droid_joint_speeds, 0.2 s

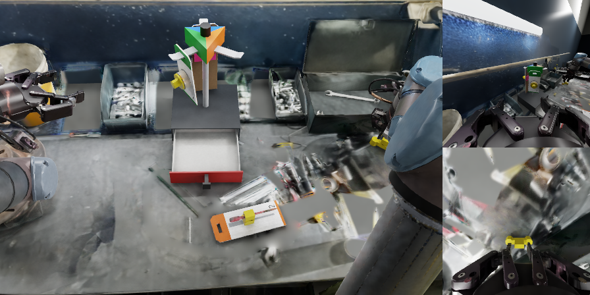R joints 62 -64 107 -148 -92 10, 620 -503 49, 20 -16 -97, 61 79 0, 40. L joints 91 -78 127 -203 -129 -162, 579 286 285, 71 -61 -35, -65 -76 0, 87. Camera 5 3 847, 59 -4 -81, -3 -100 3

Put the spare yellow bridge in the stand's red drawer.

[0.00, 0.02, 0.01, -0.03, 0.00, 0.00, 0.54, 0.00, 0.00, 0.00, 0.00, 0.00, 0.00, 0.00]
